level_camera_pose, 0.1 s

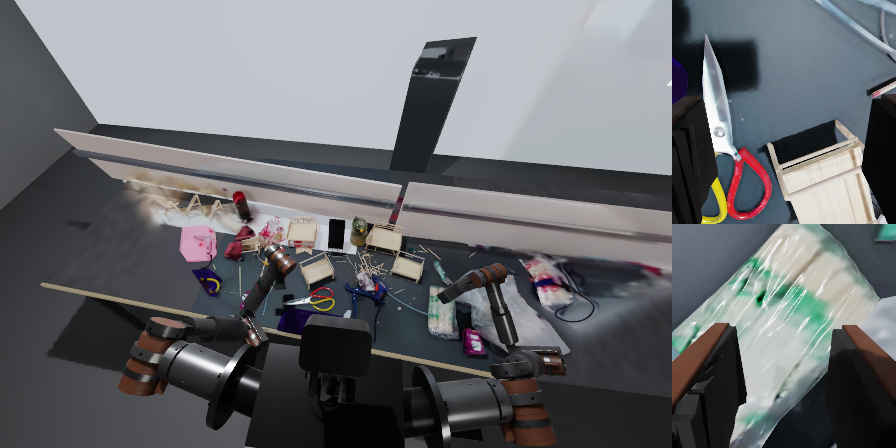R 511 1116 535, 3 96 28, 84 -18 51, 27. L -197 1075 577, -4 98 20, -17 -20 97, 47. Camera 1259, 2 78 63, 100 -3 0
R628779384503596528584482551027 L451769394496598520483480597047

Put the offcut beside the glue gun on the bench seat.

R628779384504596528584482551026 L440760398496598520483479596046
